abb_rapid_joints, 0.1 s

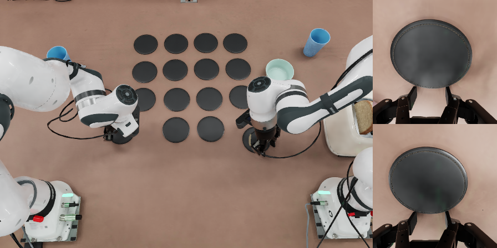R joints -34 52 70 -146 -54 116 46, 189 -295 10, -33 -28 -90, 66 -76 0, 56. L joints -49 14 7 -152 31 143 19, 280 360 10, 0 44 -90, -100 -2 -1, 56. Camera -90 17 1032, 36 1 -93, -1 -100 -2
T_ROB_R: MoveAbsJ [-33.7,52.2,69.8,-146.0,-54.5,116.4,46.4], vmax, fine, tool0;
T_ROB_R: g_MoveTo 55.9;
T_ROB_L: MoveAbsJ [-49.1,13.5,6.9,-152.1,30.6,142.8,19.2], vmax, fine, tool0;
T_ROB_L: g_MoveTo 56.1;

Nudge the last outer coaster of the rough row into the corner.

T_ROB_R: MoveAbsJ [-32.1,53.2,68.9,-143.5,-54.2,115.5,45.5], vmax, fine, tool0;
T_ROB_R: g_MoveTo 56.1;
T_ROB_L: MoveAbsJ [-49.6,15.1,5.2,-149.9,27.9,141.6,18.8], vmax, fine, tool0;
